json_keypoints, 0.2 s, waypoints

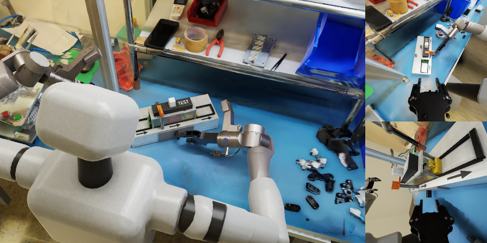R 424 -70 58, 5 90 -43, 29 -42 -86, 41. L 356 181 246, 38 -57 -72, -77 -63 9, 49. Camera -310 -292 1108, 60 19 -78, 31 -95 0
{"right": {"points": [417.5, -178.7, 109.0, 415.1, -57.5, 84.0, 432.8, -83.3, 31.7]}, "left": {"points": [310.4, 250.2, 333.0, 329.8, 159.9, 249.0, 383.0, 203.0, 243.1]}}

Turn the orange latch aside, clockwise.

{"right": {"points": [417.5, -178.6, 109.1, 415.3, -57.7, 83.4, 432.6, -82.9, 32.2]}, "left": {"points": [303.8, 238.7, 337.4, 321.1, 143.9, 258.3, 375.1, 183.4, 251.4]}}
